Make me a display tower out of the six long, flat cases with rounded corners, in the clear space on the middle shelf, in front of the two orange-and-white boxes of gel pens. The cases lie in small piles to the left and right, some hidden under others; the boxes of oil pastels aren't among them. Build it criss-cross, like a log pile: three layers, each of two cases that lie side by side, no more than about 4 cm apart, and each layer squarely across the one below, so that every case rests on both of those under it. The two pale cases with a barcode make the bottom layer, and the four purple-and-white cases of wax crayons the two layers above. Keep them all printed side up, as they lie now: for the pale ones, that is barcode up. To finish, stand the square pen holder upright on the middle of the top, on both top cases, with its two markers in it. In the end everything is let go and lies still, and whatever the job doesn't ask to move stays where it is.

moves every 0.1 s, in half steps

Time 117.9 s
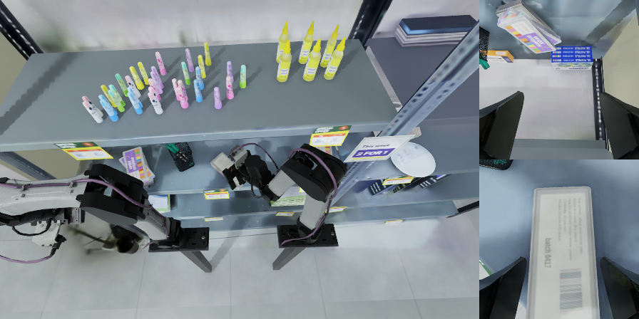C559 R492714360434542562569501573086 L375666315498589546400500495087

R504508496
R504510496
R504508496
R504508496
R507484491
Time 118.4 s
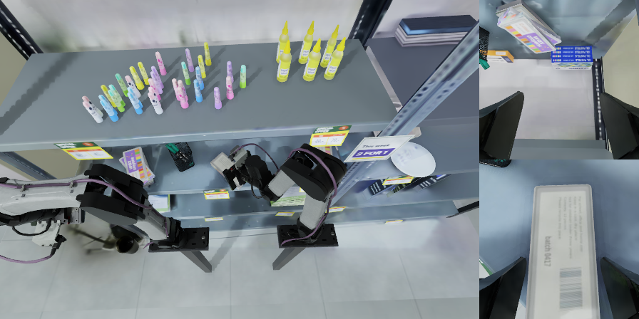C559 R492715359434543562568500573086 L375666315498589546400500495087

R512460485
R533442491498504500500
R550430501500510500500
R573456515496516498500
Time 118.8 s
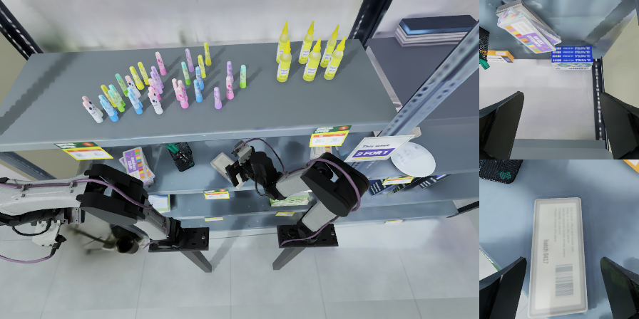C559 R496704360434539565570500571086 L375666315498589546400500495087

R588486521493520493500
R592502523491522493500
R564506508493512493500
R557496512496512498500
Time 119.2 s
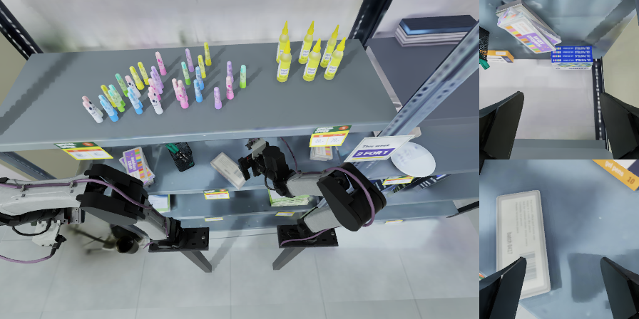C559 R509703365443541571578500562086 L375666315498589546400500495087

R563492518498514500500
R577490530498520500500
R558490522500514500500
R555490517500512500500
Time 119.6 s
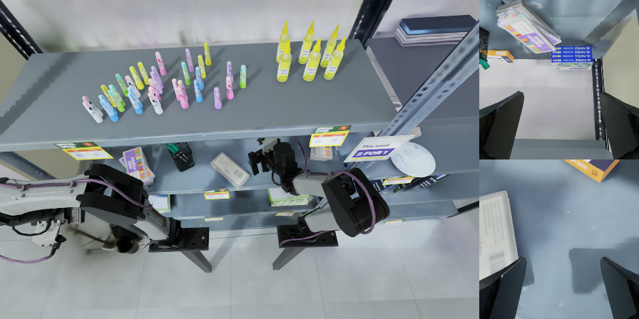C559 R520703370451542577585500553086 L375666315498589546400500495087

R560490520500514500500
R576488525500520502500
R557488518502514500500
R553488517502512500500
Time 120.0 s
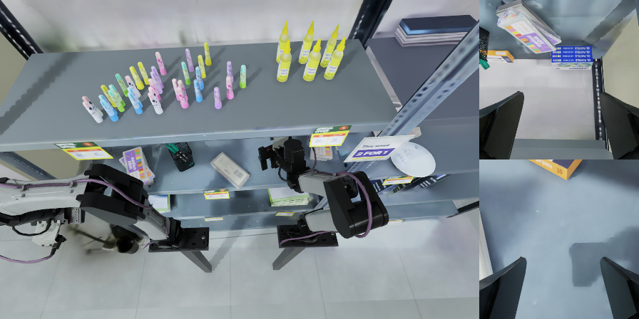C559 R531702374460541582590500544086 L375666315498589546400500495087

R558486520504514500500
R574484527504520502500
R554484521504516502500
R552482521506514501500
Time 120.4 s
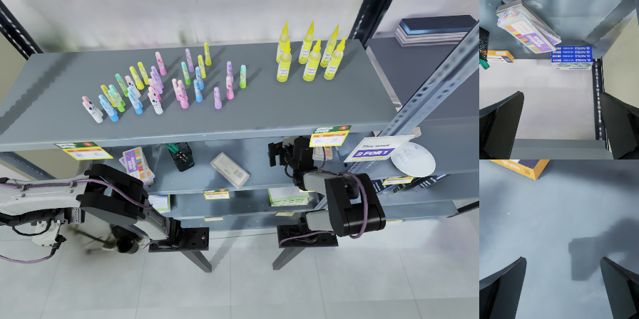C559 R541702377469541586594500534086 L375666315498589546400500495087

R560480526506516501500
R577480534508522501500
R557480530506516501500
R553476531508514501500
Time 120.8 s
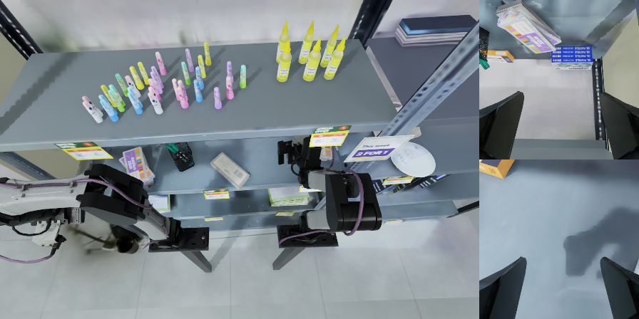C559 R552704379478543588597500524086 L375666315498589546400500495087

R561468538510514501500
R578464548512520501500
R558462544514514499500
R554460543514512499500
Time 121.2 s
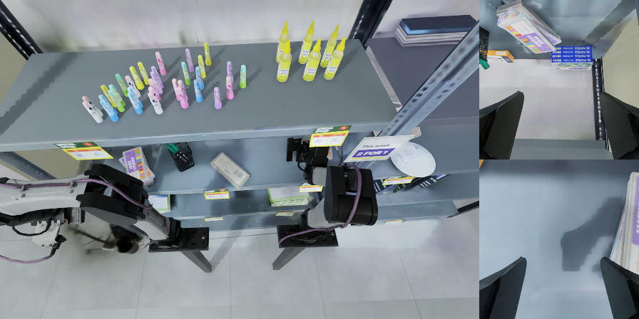C559 R562705382487543589599501514086 L375666315498589546400500495087

R562458544514514499500
R582456550514518499500
R564458544514514497500
R560458544516512498500
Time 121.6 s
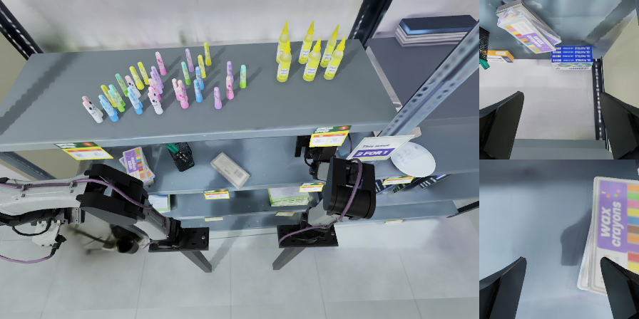C559 R573704385496542590600501504086 L375666315498589546400500495087

R564460544516512498500
R574458547516514498500
R566456543517512496500
R549468537514508497500
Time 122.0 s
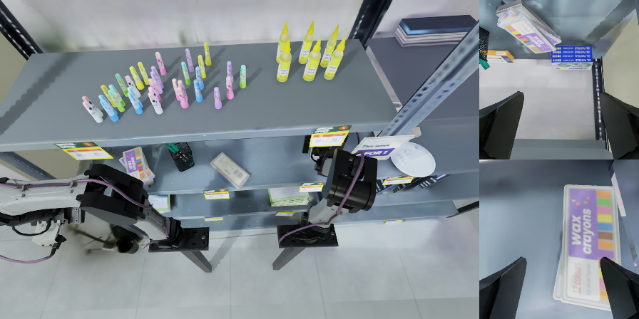C559 R583703389503541591600501496086 L375666315498589546400500495087

R537482532510506497500
R535492528508506499500
R534488527508506499500
R532480527510504497500
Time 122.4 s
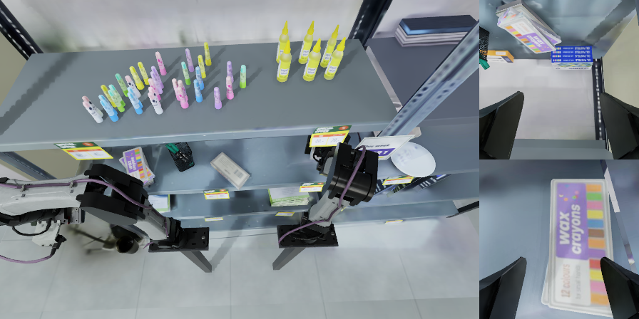C559 R587707389506543590600502493086 L375666315498589546400500495087

R527474529510504497500
R526476527510504497500
R524478526510504497500
R526482525508504499500
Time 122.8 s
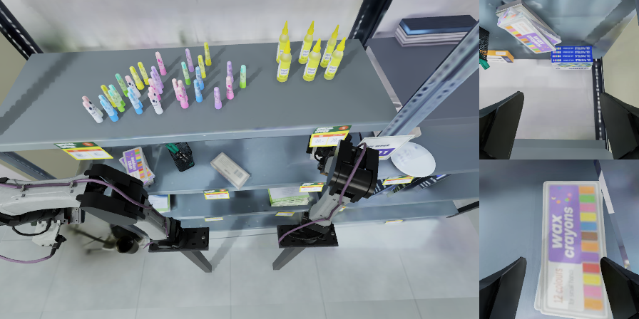C559 R589708390507542591600501491086 L375666315498589546400500495087

R524484522506504499500
R520484518506502499500
R515484515
R511484515
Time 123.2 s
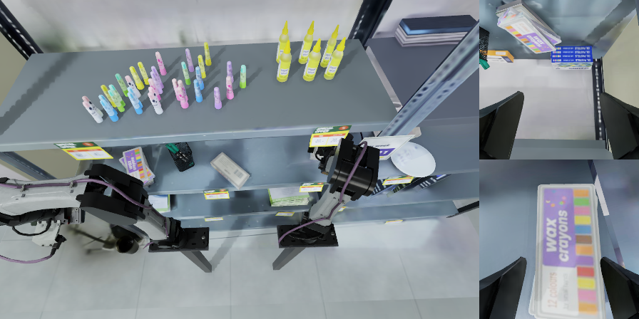C559 R590708391508541591600501491086 L375666315498589546400500495087

R511484515
R509484515
R509484513
R505486511
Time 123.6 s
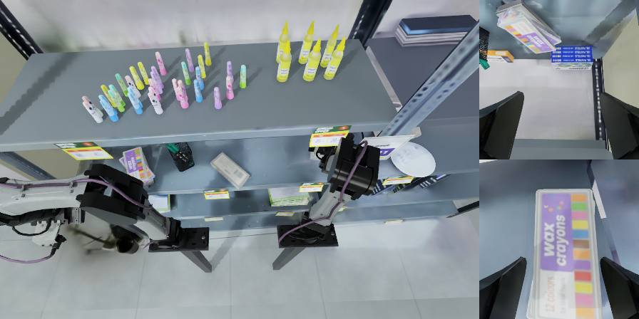C559 R591707392509540591600501490086 L375666315498589546400500495087

R503492506
R500496502
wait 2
R504500500500504500500
R506502501500506500500
R506502501500506500500
R506504501
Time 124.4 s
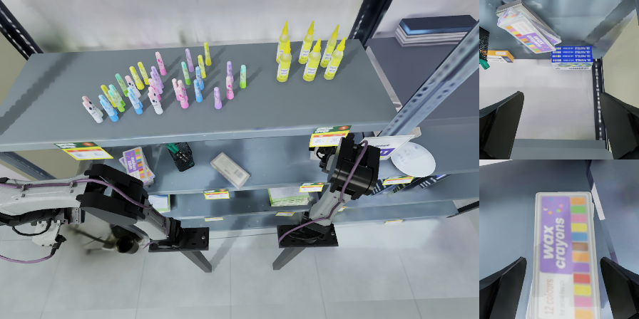C559 R591707393509540591600501490086 L375666315498589546400500495087

R506508501500506500500
R506512501
R506516501502506500500
R506518501502506500500
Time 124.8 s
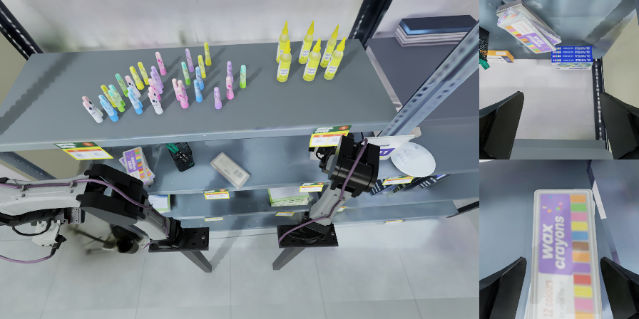C559 R592709393508540591600501490086 L375666315498589546400500495087

R506518499502506500500
R504512496502506500500
R505508494
R503504492
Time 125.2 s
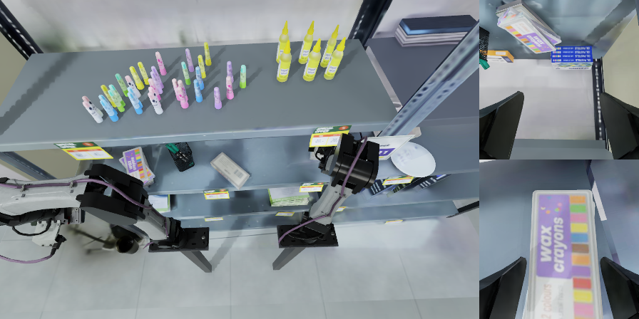C559 R592709394509538592600500490086 L375666315498589546400500495087

R503508490498506502500
R503510490498506502500
R501510490498506502500
R501510490498506502500
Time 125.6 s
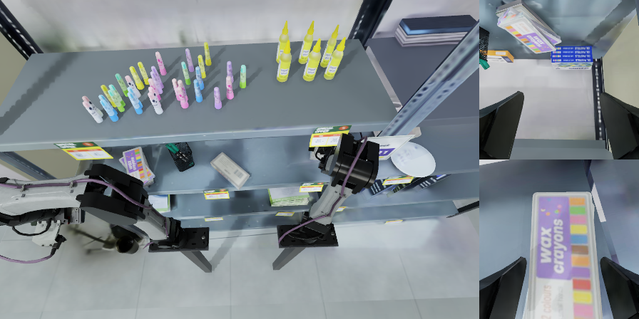C559 R592709394509538592599501490086 L375666315498589546400500495087

R501512490
R501510492
R500506496
hold
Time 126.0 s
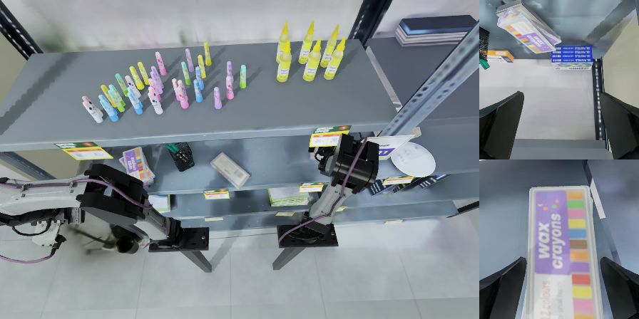C559 R592710393511539592599501488086 L375666315498589546400500495087

hold
hold
hold
R498500500500498500479
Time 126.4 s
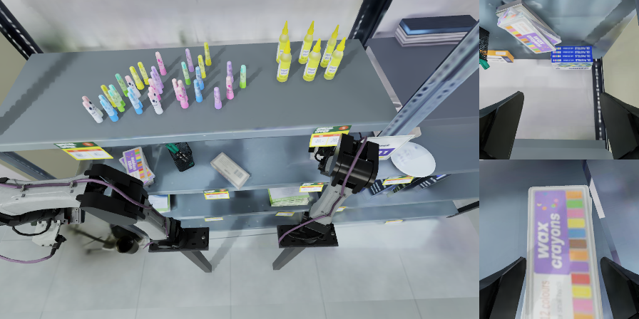C559 R592710393511539591599501488083 L375666315498589546400500495087

R500500500500498500479
R498500500500498500486
R498500500500498500486
R498500500500498500486
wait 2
R498484500
R498468500
R490444495
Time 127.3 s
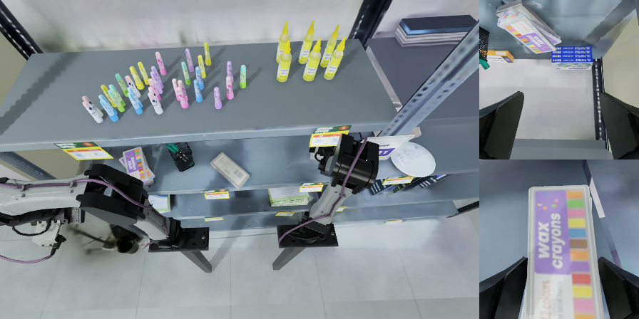C559 R592710392511540591599501488080 L375666315498589546400500495087

R483418492
R458416500508494497490
R435428508513490495490
R427456511512488497490
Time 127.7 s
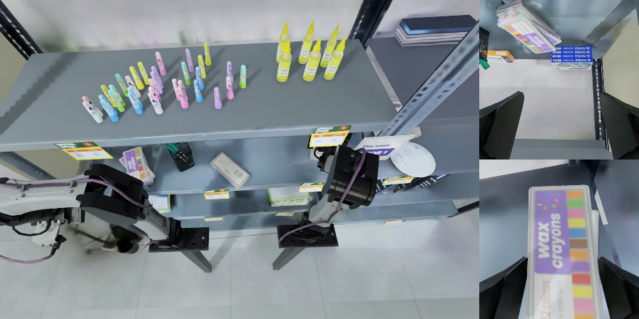C559 R586700392507537593600500492080 L375666315498589546400500495087

R422486496504490500490
R427492491504492500490
R426486493506492499490
R422474496512490499490
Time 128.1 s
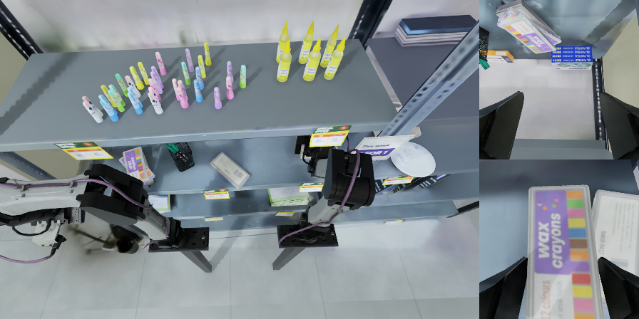C559 R572706389499542591600501501080 L375666315498589546400500495087

R426464501516492500490
R431454505518494500490
R453448511520496500490
R471460513518500500490
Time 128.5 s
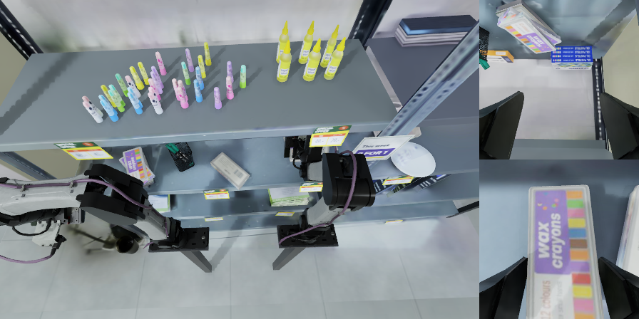C559 R561707387492542590600501508080 L375666315498589546400500495087

R483474510514502499490
R483484506512502501490
R483490508510502501490
R485494509508502501490
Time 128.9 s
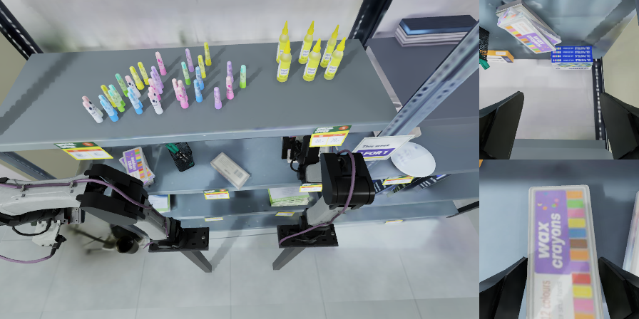C559 R558708386492542590600501508080 L375666315498589546400500495087

R487492509508502501490
R489488509510502501490
R489488509510502501490
R487488511510500501490
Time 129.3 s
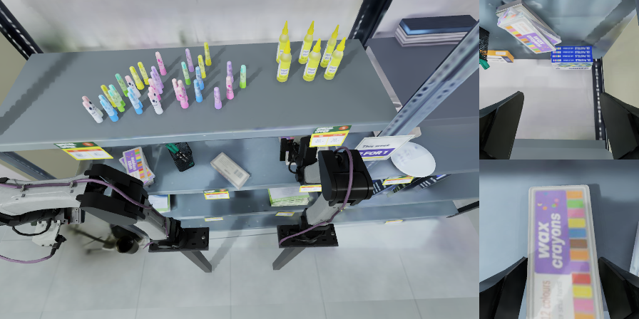C559 R557711385492543590600500509080 L375666315498589546400500495087

R489486511510500501490
R493480513510502501490
R495476514510502501490
R497476514510502501490
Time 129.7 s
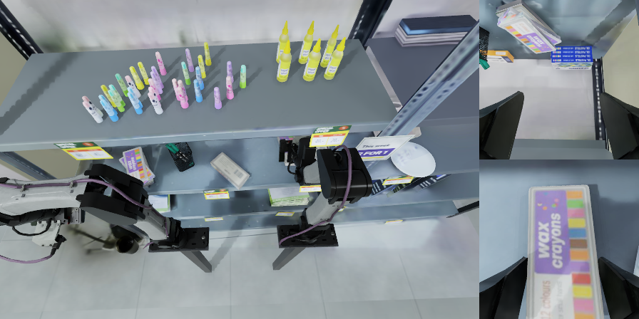C559 R556712385491543590600500509080 L375666315498589546400500495087

R497476514510502501490
R497476514510502501490
R497478514510502501490
R499480512508502501490
R499484510506502501490
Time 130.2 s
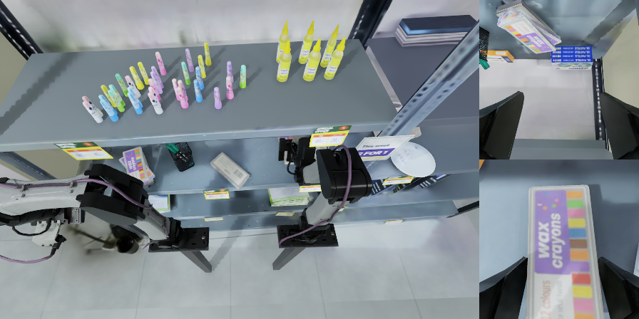C559 R556710386492541591600500508080 L375666315498589546400500495087

R499488506
R499490506
R499490506
R499490506
R499490506
R499490506
R499490506
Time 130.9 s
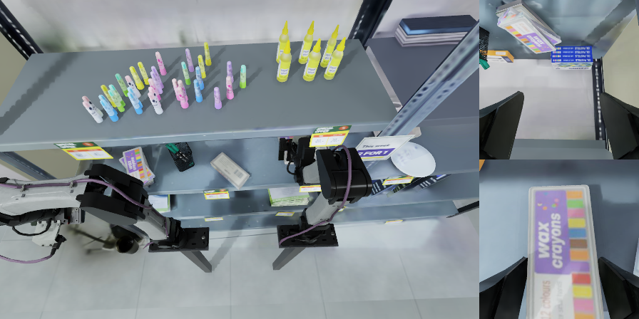C559 R556710386493540591600500508080 L375666315498589546400500495087

R500492504
R500494502
hold
hold
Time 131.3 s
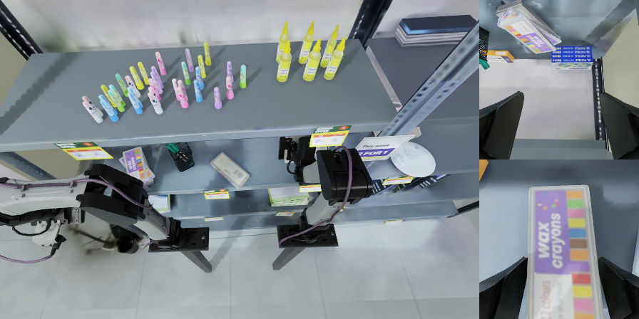C559 R556709386493539592600500508080 L375666315498589546400500495087

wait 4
R500514500500502500490
R500522498500504500490
R500528498500506500490
R502536496496508500490
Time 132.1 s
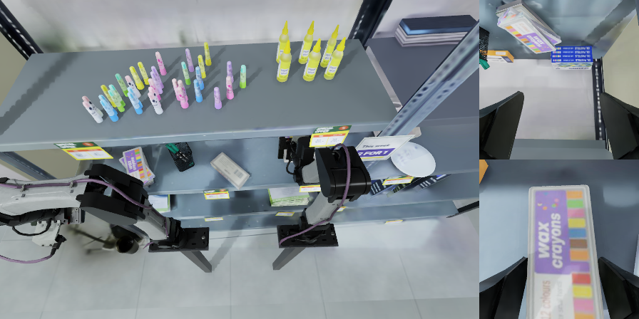C559 R555709387494538592600500507080 L375666315498589546400500495087

R503530492496506500490
R505530490496506500490
R505532490
R503540488
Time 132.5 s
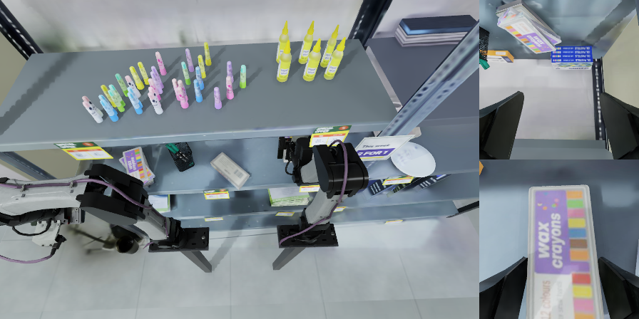C559 R556711388496537593600500505080 L375666315498589546400500495087

R501540486
R501532486
R501526486
R502526484
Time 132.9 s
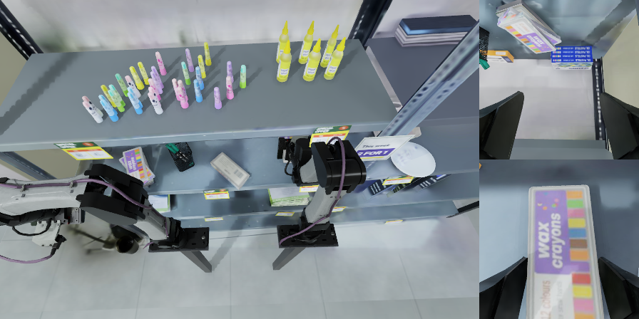C559 R556712389496537593600500504080 L375666315498589546400500495087

R502528482494500499490
R502530482492500499490
R502528482492500499490
R501520486
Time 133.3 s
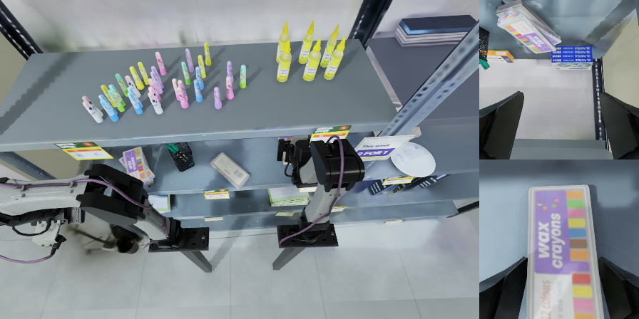C559 R556714387496539592600500504080 L375666315498589546400500495087

R501508492
R500504496
hold
hold
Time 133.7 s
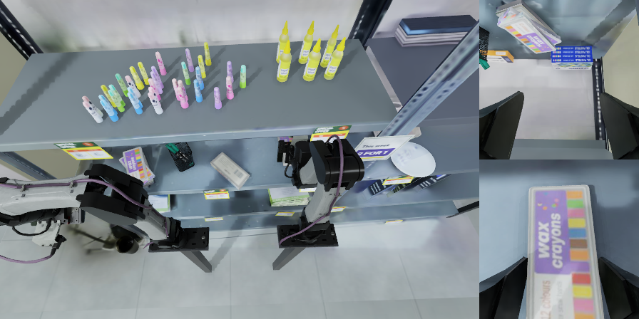C559 R556715386496539592600500504080 L375666315498589546400500495087

hold
R500502500500500500514
R500502500500500500507
R500500500500500500506
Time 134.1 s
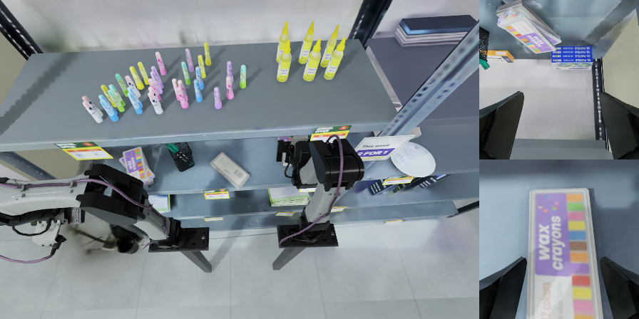C559 R556714387496538593600500504086 L375666315498589546400500495087

R500506496
R501508494
R501508494
R500508496
R501508494
R501486488
R500464480
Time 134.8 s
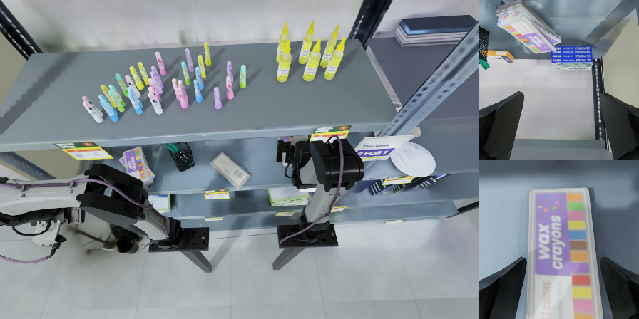C559 R556714386496538592600500504086 L375666315498589546400500495087

R510444477498502500500
R518436478500504500500
R548466487496512500500
R573494493492518499500
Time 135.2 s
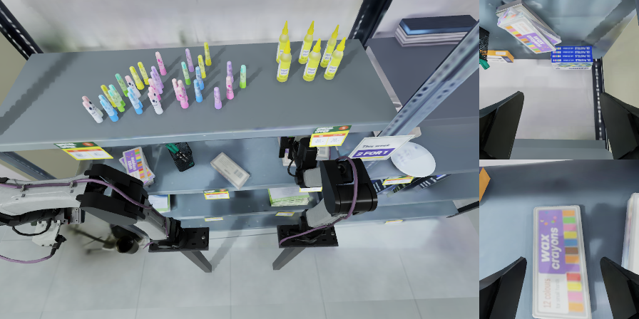C559 R559703385499534594600500501086 L375666315498589546400500495087

R574506499492520501500
R574502505494518499500
R575496511498518500500
R571494515498516500500
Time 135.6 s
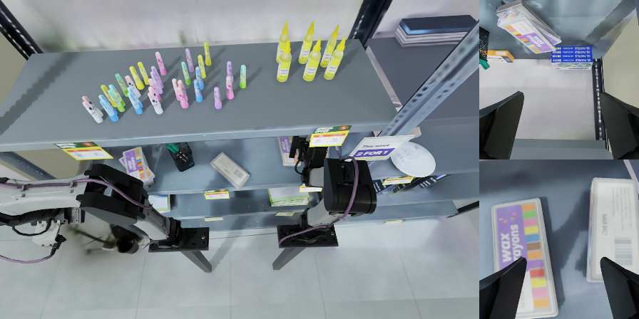C559 R572706383512538592599500487086 L375666315498589546400500495087

R570484521502514500500
R562476526506510499500
R562472526508510499500
R542474524506504499500
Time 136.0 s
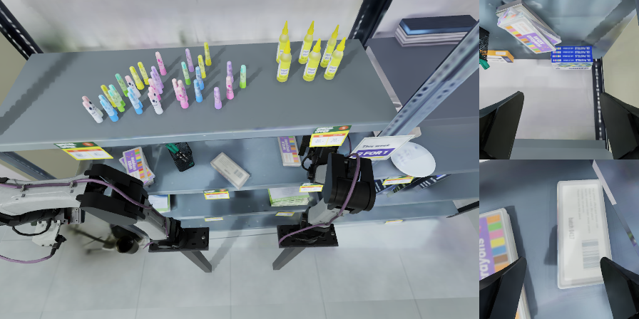C559 R583706384522538590597501476086 L375666315498589546400500495087

R526486523506500499500
R516498522504496498500
R516506518502496498500
R516498520506498499500
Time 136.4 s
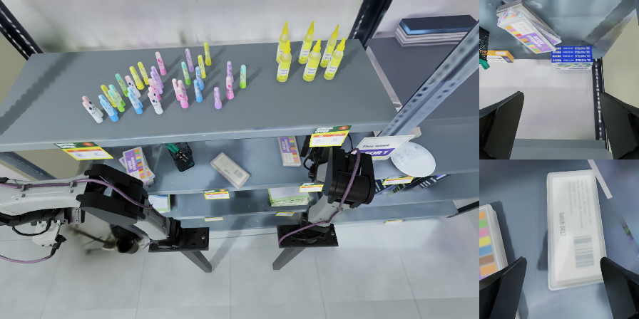C559 R585710384523542588597501474086 L375666315498589546400500495087

R516486524508496497500
R514484525510496497500
R516486524508496497500
R516486524510496497500
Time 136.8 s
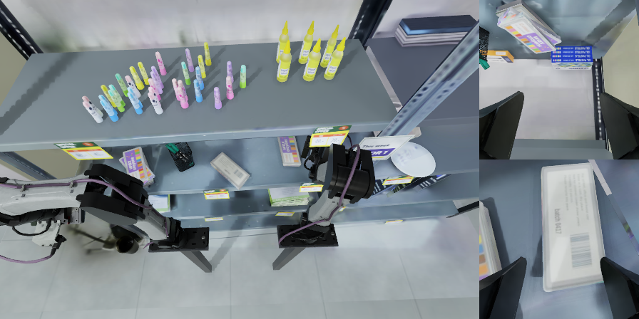C559 R586712384524543587596501473086 L375666315498589546400500495087

R516484526510496497500
R512484523508496497500
R508482521506496497500
R506484519506494497500
